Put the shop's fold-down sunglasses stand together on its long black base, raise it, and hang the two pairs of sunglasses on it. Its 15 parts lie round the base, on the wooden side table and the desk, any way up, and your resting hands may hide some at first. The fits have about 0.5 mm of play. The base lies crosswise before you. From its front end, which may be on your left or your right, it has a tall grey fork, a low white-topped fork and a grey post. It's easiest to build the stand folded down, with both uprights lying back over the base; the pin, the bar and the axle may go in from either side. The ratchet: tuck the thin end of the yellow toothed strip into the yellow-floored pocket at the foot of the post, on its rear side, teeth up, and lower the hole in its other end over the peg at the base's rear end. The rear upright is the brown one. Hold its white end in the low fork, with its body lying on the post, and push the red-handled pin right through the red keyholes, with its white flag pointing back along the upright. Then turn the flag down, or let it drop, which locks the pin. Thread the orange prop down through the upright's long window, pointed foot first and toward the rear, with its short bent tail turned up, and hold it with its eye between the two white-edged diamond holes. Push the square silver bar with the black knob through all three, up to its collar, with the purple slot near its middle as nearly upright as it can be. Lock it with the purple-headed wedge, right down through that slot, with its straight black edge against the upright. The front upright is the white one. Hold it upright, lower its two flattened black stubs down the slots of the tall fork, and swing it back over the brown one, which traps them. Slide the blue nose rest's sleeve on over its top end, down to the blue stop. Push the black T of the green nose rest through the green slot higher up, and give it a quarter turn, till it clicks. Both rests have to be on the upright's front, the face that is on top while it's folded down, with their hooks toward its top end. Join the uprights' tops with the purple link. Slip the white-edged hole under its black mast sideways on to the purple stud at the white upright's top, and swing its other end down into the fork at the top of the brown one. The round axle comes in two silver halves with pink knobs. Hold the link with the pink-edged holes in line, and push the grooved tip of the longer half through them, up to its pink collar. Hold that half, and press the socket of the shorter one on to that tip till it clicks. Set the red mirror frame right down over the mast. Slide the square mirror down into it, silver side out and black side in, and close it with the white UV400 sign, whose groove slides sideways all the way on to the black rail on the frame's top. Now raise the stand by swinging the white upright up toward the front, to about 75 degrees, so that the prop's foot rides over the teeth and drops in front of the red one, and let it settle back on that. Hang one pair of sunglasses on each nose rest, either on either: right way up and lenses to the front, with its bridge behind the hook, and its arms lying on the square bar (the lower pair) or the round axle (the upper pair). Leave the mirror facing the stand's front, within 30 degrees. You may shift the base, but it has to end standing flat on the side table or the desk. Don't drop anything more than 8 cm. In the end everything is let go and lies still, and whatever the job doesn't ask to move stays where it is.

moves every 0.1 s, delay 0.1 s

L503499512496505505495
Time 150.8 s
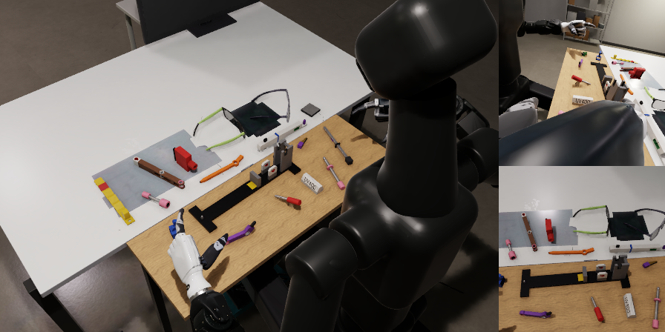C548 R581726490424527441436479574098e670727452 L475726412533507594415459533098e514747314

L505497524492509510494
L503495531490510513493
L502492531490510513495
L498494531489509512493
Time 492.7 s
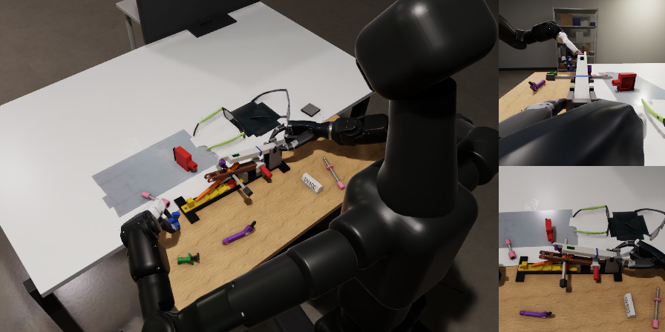C548 R518747493421499439439497579036e626717486 L451754429532593517459498591029e463722341

L494503494495507518490
L492502494496506518490
L492500495496507518490e500499498
L492500495496507518490e501501499
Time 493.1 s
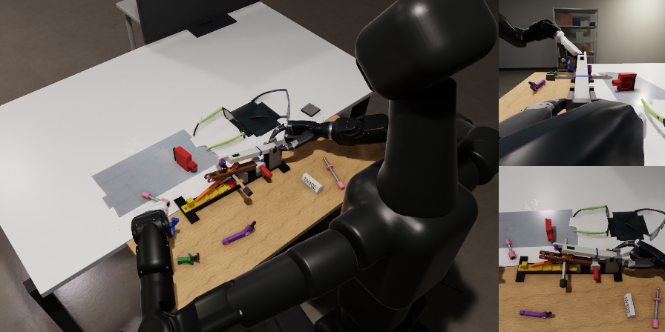C548 R518747493421499439439497579036e626717486 L448756426507599508469494595029e462720340

L494501497497507517490
L496502498497507517490
L496502497496507517490
L495501497496507517490
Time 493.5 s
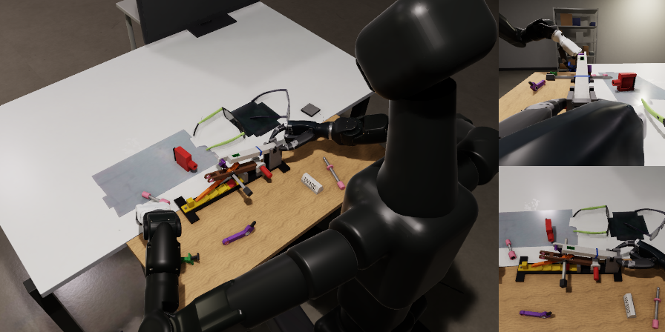C548 R518747493421499439439497579036e626717486 L446757426487599505477492597029e462720340

L494500497497507518490
L495500498497508518490
L496501498497508517490
L497500499497507517490
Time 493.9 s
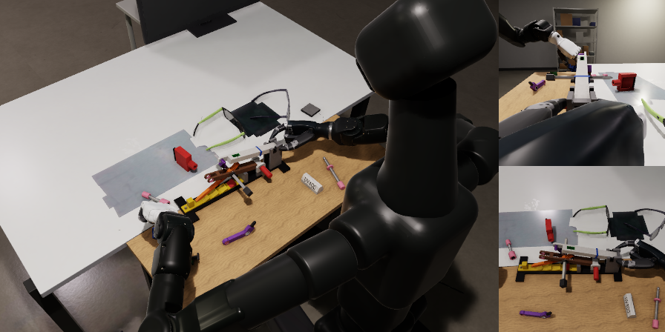C548 R518747493421499439439497579036e626717486 L443758425459591503490492599029e462720339

L498500499497507517490
L501501500497508517490
L502502500497509517490
L505502501496509516490
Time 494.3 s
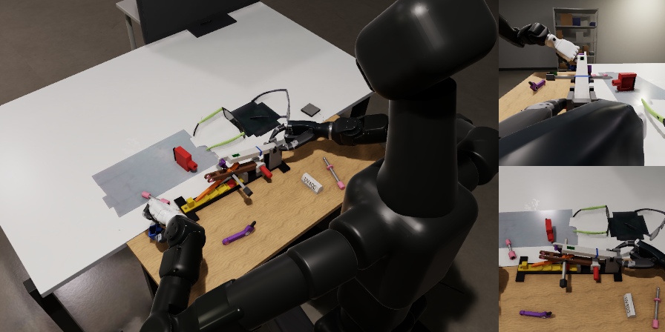C548 R518747493421499439439497579036e626717486 L441757425438578505503495600029e463721338

L506503501496509516490
L508504503497509516490e506509498
L511507504497510515490
L510511503498506507490
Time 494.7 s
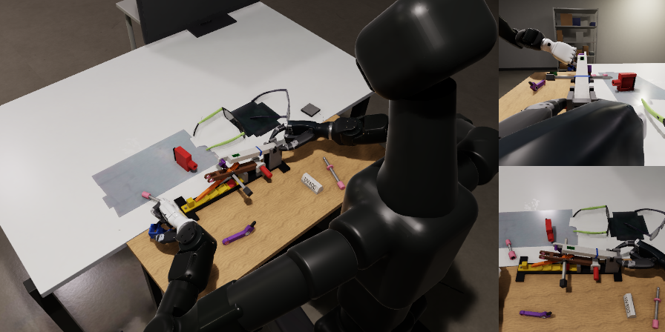C548 R518747493421499439439497579036e626717486 L442758426423563510514501599029e464723337

L506511501
L502508500500501500490
L500508500
L500509500500500501490
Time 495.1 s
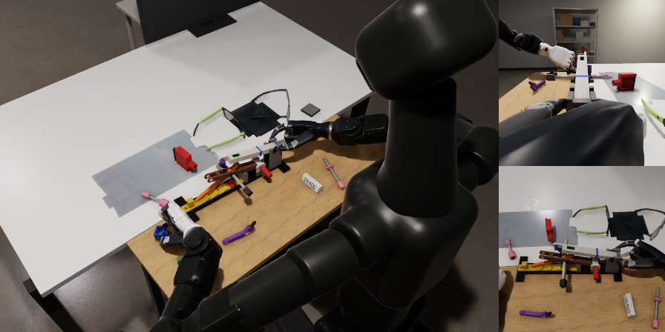C548 R518747493421499439439497579036e626717486 L444761426422562512516502599029e466725337

L500508500
L502505501
L501502501
hold
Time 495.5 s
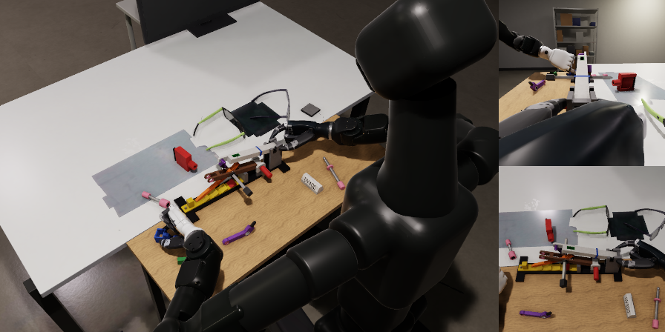C548 R518747493421499439439497579036e626717486 L444763426422561511516502599029e466726337

hold
L500500501500500500519
L500500501500500500519
L500500501500500500514
L500500501500500500505
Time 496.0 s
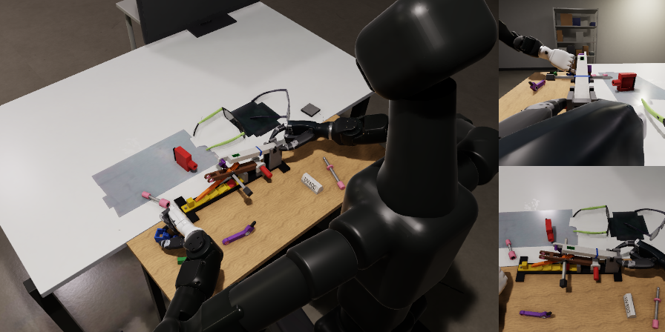C548 R518747493421499439439497579036e626717486 L444764426422561511516502599036e467726337

hold
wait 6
L503493499
L507487498
L510483498
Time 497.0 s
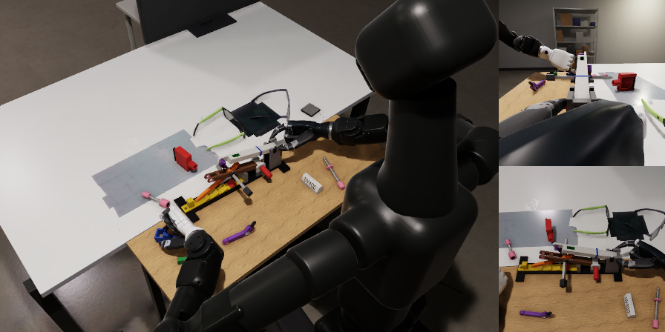C548 R518747493421499439439497579036e626717486 L446761426422561511516502599036e466726338

L510484498
L505489498
L500494498
L497498497
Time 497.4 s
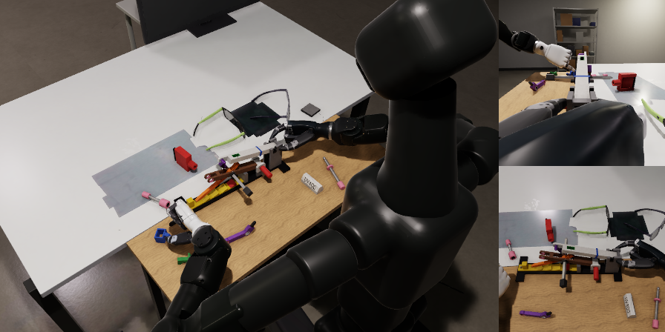C548 R518747493421499439439497579036e626717486 L449758426422561512517502599036e466725338

L497498497
L498498498
L498499497
L498499498
L499499499
hold
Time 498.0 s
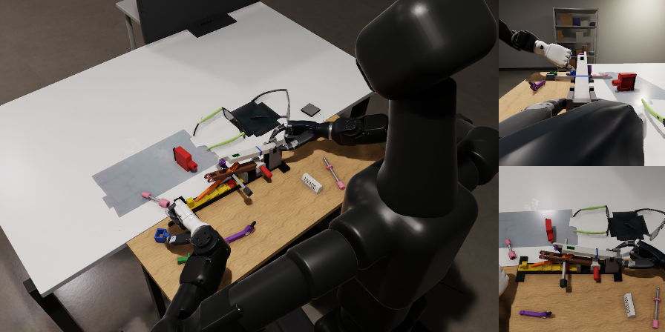C548 R518747493421499439439497579036e626717486 L448758425422561511516502599036e466725338

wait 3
L500500500500500500511
L500500500500500500511
L500500500500500500507
hold
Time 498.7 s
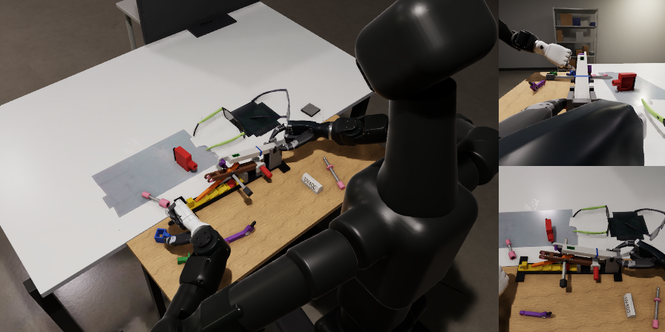C548 R518747493421499439439497579036e626717486 L448758425422561511516503599043e465724338

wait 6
L501497504498503499500e494493503
L504491511494510498500e482476509
L503482515492514498500e474461514
L499479512494512500500e477463512
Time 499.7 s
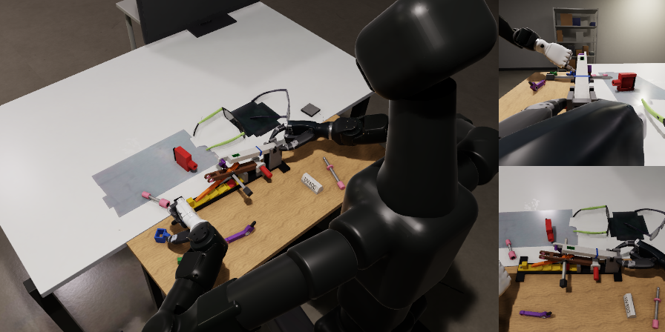C548 R518747493421499439439497579036e626717486 L451757427427567514527509596043e462719340

L495483508498505503500e488479506
L497491504
hold
hold
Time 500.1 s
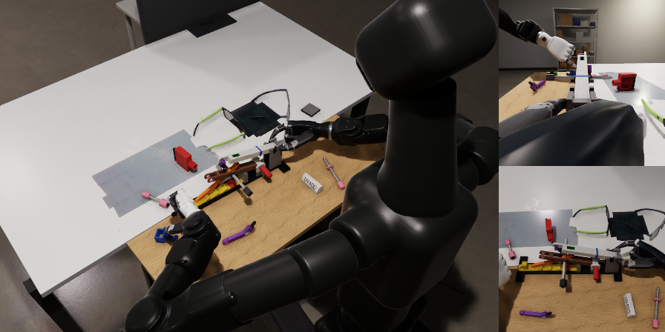C548 R518747493421499439439497579036e626717486 L450753429426565516531512594043e457712342

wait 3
L500503501498503499500e497493501
L500508501492508496500e490478505
L496510497486512494500e483460508
L486503492485511493500e482448508
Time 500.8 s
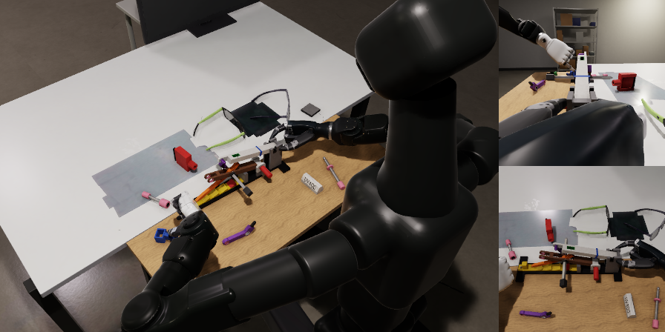C548 R518747493421499439439497579036e626717486 L453758428434573516543519588043e455705343

L479495488488506494500e485448505
L478489491493502497500e491462502
L486490497e496481501
L493494501
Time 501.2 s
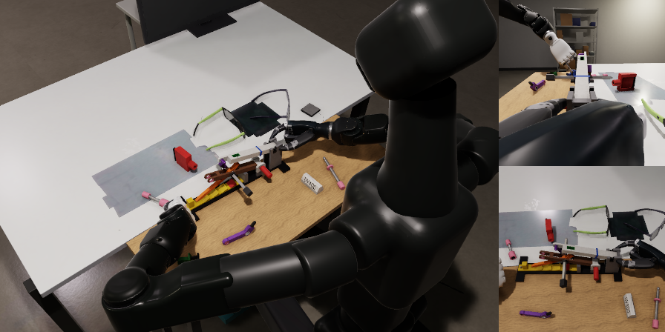C548 R518747493421499439439497579036e626717486 L448757424440579511550526583043e450692345

L498499501
hold
hold
L497505501
L495510501501499500500
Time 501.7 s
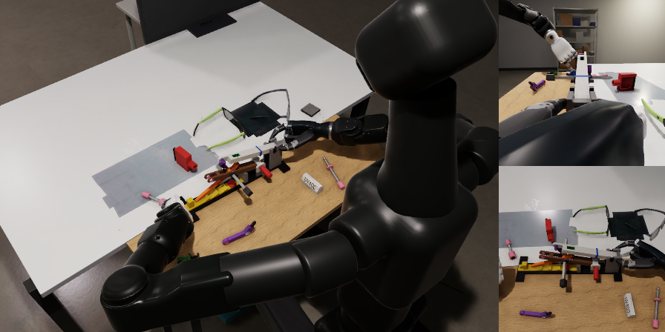C548 R518747493421499439439497579036e626717486 L446757425440580511549526583043e450691345

L495511501
L499510501e499499506
L501508503e499497507
L499506505
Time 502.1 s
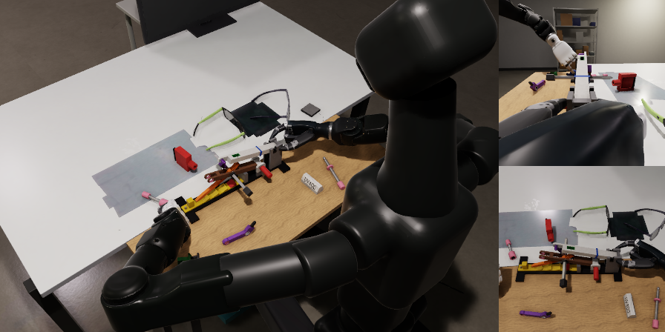C548 R518747493421499439439497579036e626717486 L445761423440580509549527583043e450692345

L498506506
L499507505
L500507504
L501505503
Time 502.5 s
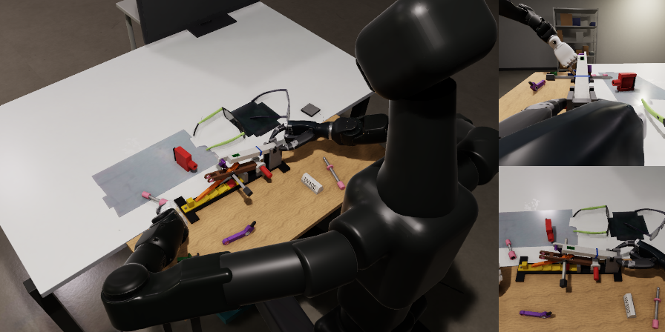C548 R518747493421499439439497579036e626717486 L443762424440580510548526584044e450691346

L502503503e499498505
L502502503e499497505
L502500504
L501500503
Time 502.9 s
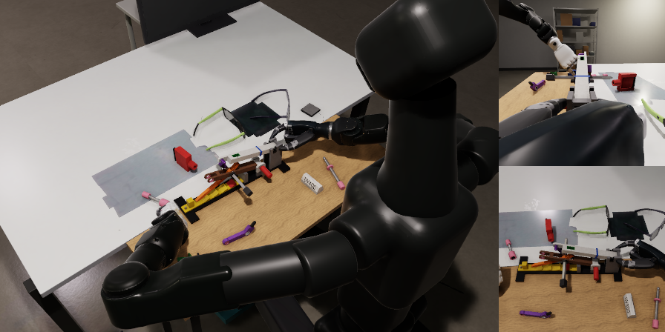C548 R518747493421499439439497579036e626717486 L443763424440579510549526583044e450691347

L501500503
L502501502
L502501502
L501500501
hold
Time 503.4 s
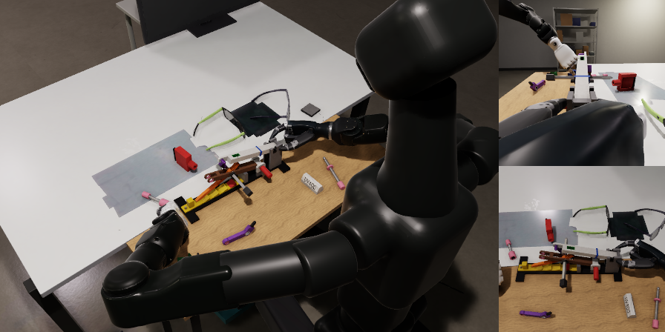C548 R518747493421499439439497579036e626717486 L444763425440579510549526583044e450691347

hold
L500500500500500500460
L500500500500500500460
L500500500500500500472
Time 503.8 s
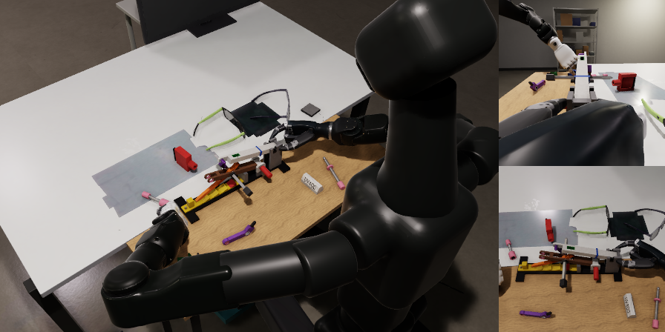C548 R518747493421499439439497579036e626717486 L444763425440579510549526583033e450691347

L500500500500500500472
L500500500500500500472
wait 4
L500479501
L500458501
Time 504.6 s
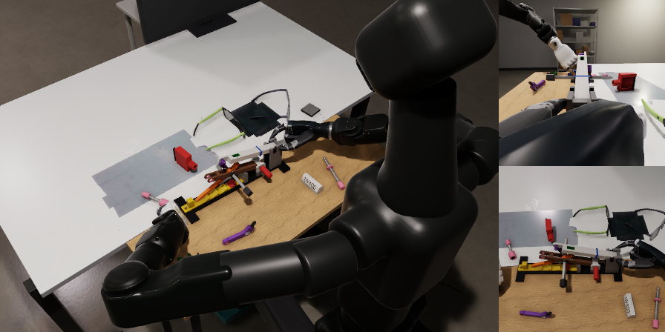C548 R518747493421499439439497579036e626717486 L445763425441580510549526583033e450690347

L496463501
L492479501502499503490
L496495498
L498500496
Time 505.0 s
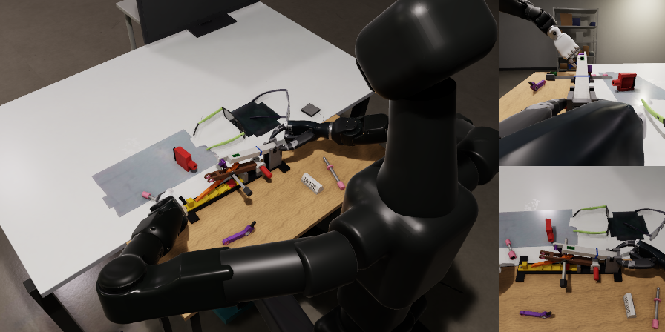C548 R518747493421499439439497579036e626717486 L444753427440579512549525583033e449685346

L497500496
L497499496
L498500497
L499500498
hold
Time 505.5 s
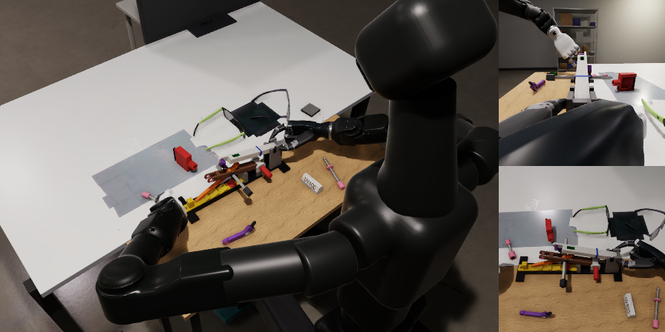C548 R518747493421499439439497579036e626717486 L444753426440579511549525583033e449685346

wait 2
L501498501499499498490e500497501
L503492502498498495490e499491504
L505483506498496492490e498483508
L507473510499495490490e498477510
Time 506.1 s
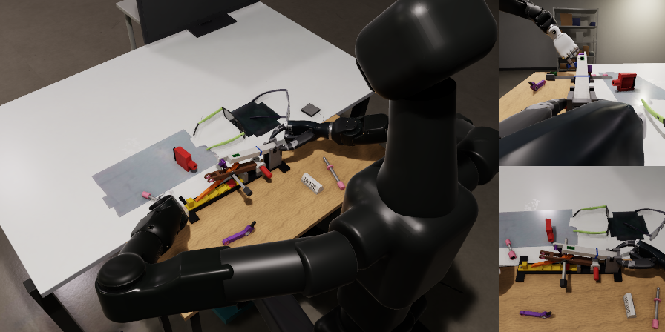C548 R518747493421499439439497579036e626717486 L447752425447585506548524584033e449682347

L508468512499496490490e499475510
L507469511500497491490e499477508
L503476509500498495490e500484506
L499486506e500492503
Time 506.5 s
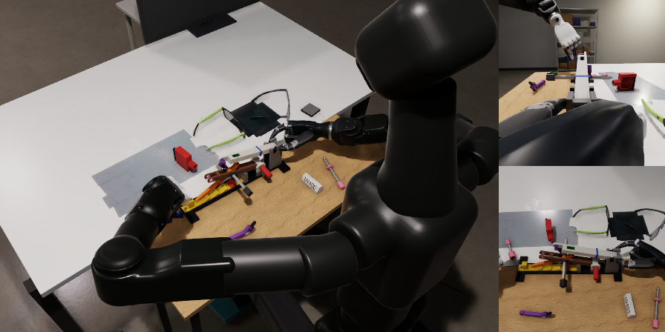C548 R518747493421499439439497579036e626717486 L451742428459591502547519586033e449676350

L498494503
L499498501
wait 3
L502498502500499498490e500499501
L508495504500498494490e500495504
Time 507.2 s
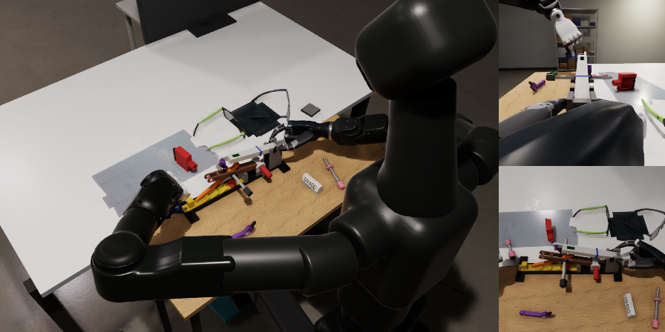C548 R518747493421499439439497579036e626717486 L451740428462592501546518587033e449673351

L515490507500497490490e500490508
L521483512500497486490e501485511
L525476516501496484490e501481514
L527471519501496483490e502479515
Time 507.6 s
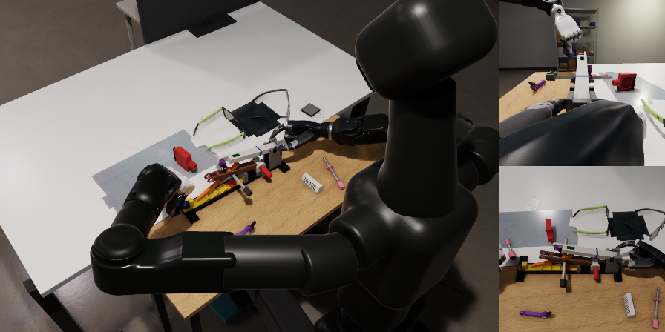C548 R518747493421499439439497579036e626717486 L459736430480598497543511590033e449669353

L526468520501497484490e503479515
L522468520502497486490e503480514
L519473517502498489490e503483511
L512482511502499494490e502489508
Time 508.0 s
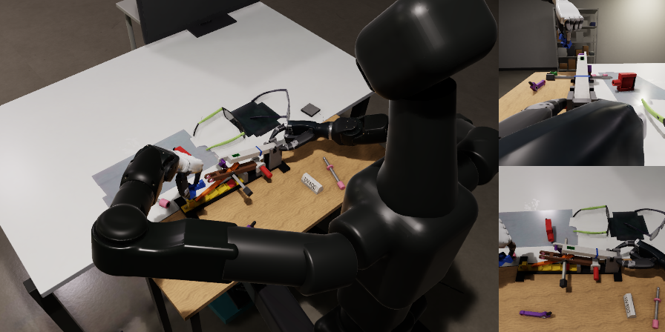C548 R518747493421499439439497579036e626717486 L468724436503600498538501592033e450663357

L506491507e501495505
L503498504
L502501502
L503501502
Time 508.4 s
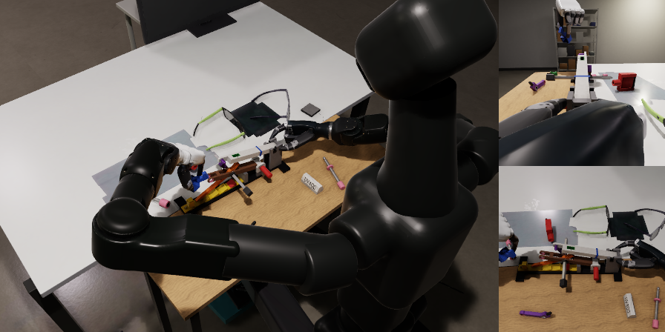C548 R518747493421499439439497579036e626717486 L469722437504600499538499592033e450660358

L503501502
L503501502
L502501502
hold
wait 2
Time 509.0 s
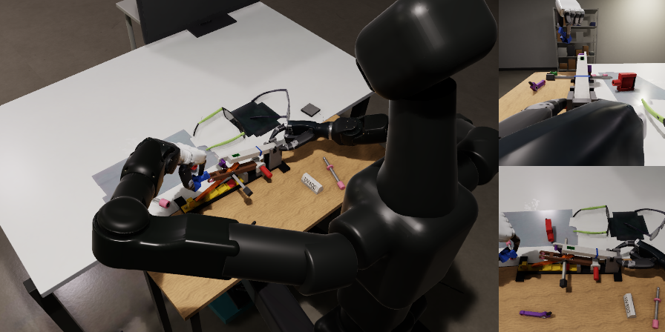C548 R518747493421499439439497579036e626717486 L469722438505600499539499592033e450661359

hold
L503501503500499497490e500500503
L511505510500496490490e500501510
L517509520501492483490e501502519
L518513529501487478490e502503527
L512516534501483478490e504504531
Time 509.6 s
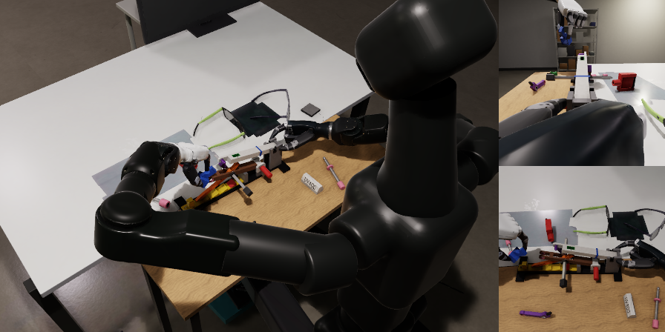C548 R518747493421499439439497579036e626717486 L476724445528596504525489596033e451661365

L502518536501481482490e505504533
L494518534501480486490e506503530
L490515528501483491490e506503525
L491511517501490496490e504501516
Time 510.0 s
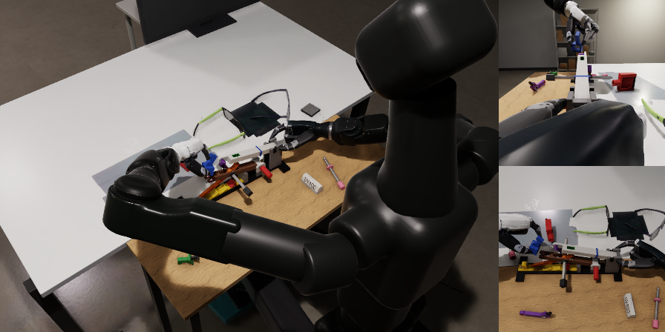C548 R518747493421499439439497579036e626717486 L474730459547587517494484598033e452663374

L496505507500496499490e502500507
L499501501
hold
hold
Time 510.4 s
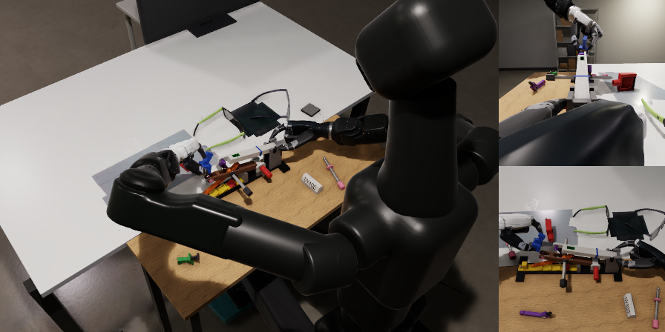C548 R518747493421499439439497579036e626717486 L473731461546587519491483598033e453663377

hold
L504499503
L506500504
L509501504
L509501505
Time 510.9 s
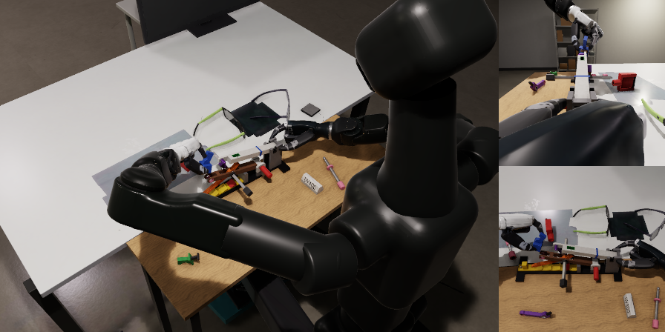C548 R518747493421499439439497579036e626717486 L474732462546587519490484598033e453663378

L508500505501501499490e499507502
L509501505e499508501
L507502502
L504503499
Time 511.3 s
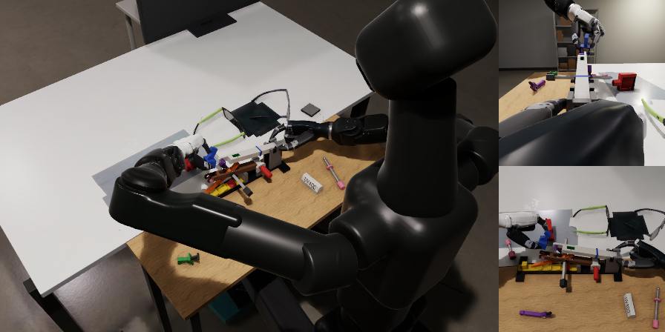C548 R518747493421499439439497579036e626717486 L476731464547586521489482598033e453664379

L502502499
L502501499
L502501499
hold
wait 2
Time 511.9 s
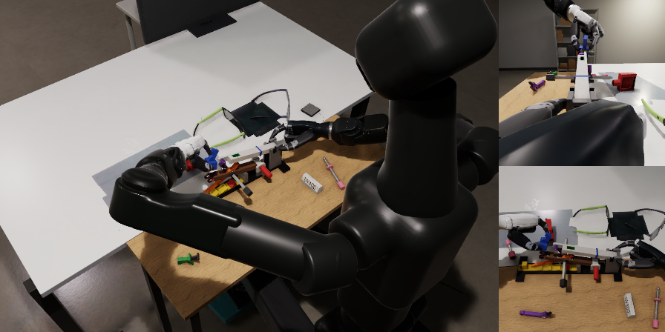C548 R518747493421499439439497579036e626717486 L477731464546586521491481598033e453665378

L500499498506503503490
L499498497513505505490
L501499498512503503490
L499502499508501502490
L499501499504500501490
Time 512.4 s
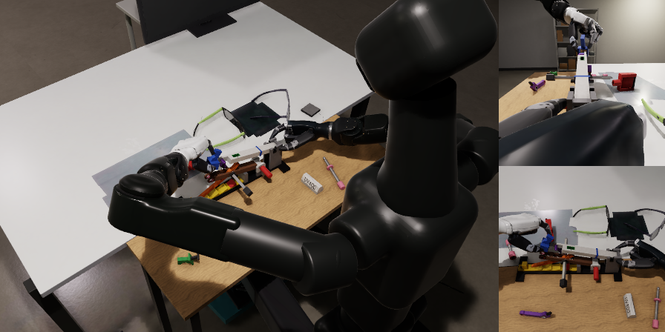C548 R518747493421499439439497579036e626717486 L478731464543585529498468595033e452667377

L498499499
L497498499
L496498500
L496498500
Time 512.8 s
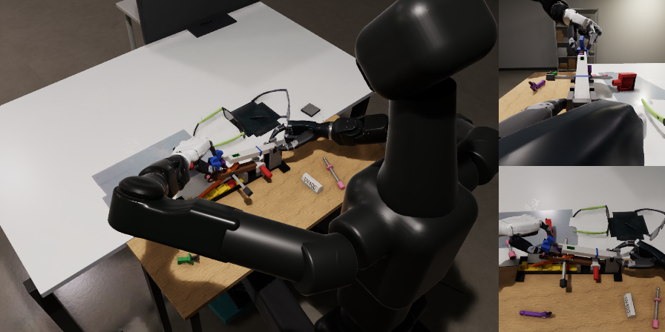C548 R518747493421499439439497579036e626717486 L479732464543585530498468595033e452668377

L497498500
L497499500
hold
hold
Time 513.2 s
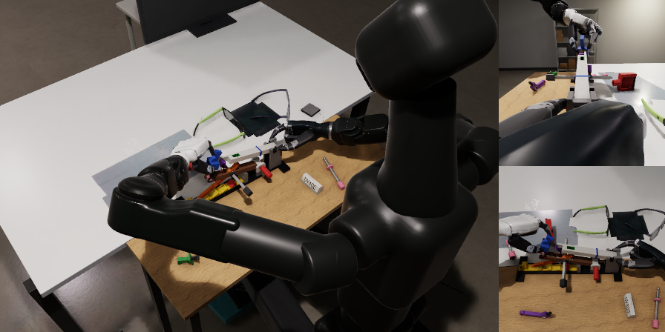C548 R518747493421499439439497579036e626717486 L478731464543585530498467594033e452668377

hold
L502499503499501500490
L503499506498501499490
L506501506
L510502506
L511503505
